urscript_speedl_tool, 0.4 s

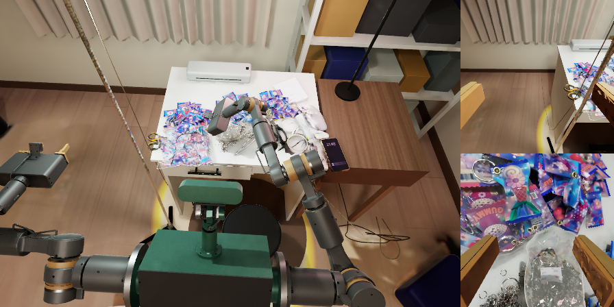R -72 981 756, -47 83 31, 28 -19 94, 49. L -524 727 464, 5 36 93, 100 -1 -5, 72. Camera 1091, 1 85 52, 100 -2 0

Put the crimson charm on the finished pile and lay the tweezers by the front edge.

speedl(in_tool([-0.133, -0.015, -0.055, 0.36, -0.31, -0.89]), a=5) # right
rq_move(83) # right
speedl(in_tool([0.000, 0.000, 0.000, 0.00, 0.00, 0.00]), a=5) # left
rq_move(0) # left
